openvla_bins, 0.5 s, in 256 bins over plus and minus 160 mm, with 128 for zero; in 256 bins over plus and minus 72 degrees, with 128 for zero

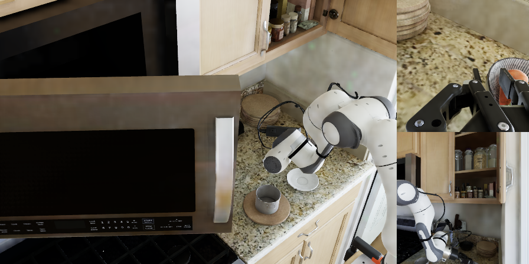R 404 41 1949, 40 -23 89, 92 10 -39, 31. Camera 1353, 0 -76 -65

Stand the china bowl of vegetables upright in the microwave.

128 128 128 128 128 128 88
